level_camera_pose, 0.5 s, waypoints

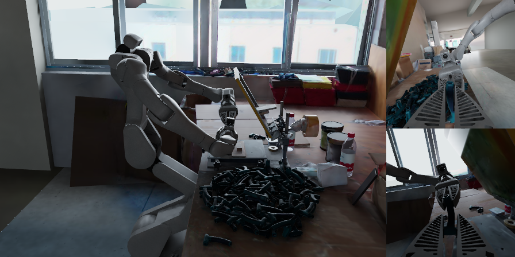R 173 647 1756, 10 14 98, 98 16 -12, 31. L 177 614 1779, -9 15 -99, -98 14 11, 17. Base. Camera 809, 0 34 94, 100 0 0
R543662689510514598598516488031 L544654695491515401402514511017 B500500500

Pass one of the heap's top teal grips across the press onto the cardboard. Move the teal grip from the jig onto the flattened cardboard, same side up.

R544661680508535593598513487032 L546656710493534406401510511001
